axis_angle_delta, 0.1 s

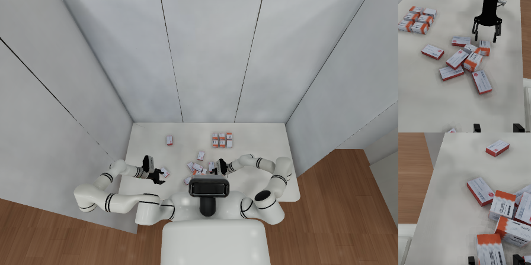R 275 -48 41, -5 58 -81, 100 8 0, 57. L 241 267 159, 11 -54 -84, -98 -21 0, 50. Camera -159 16 1396, 50 2 -87, -1 -100 -2

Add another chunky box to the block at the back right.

right position: -0.1 1.4 -1.3; rotation: 0.17 -0.41 0.90 0.5; gripper: 5.9
left position: 0.0 0.0 0.0; gripper: 5.0
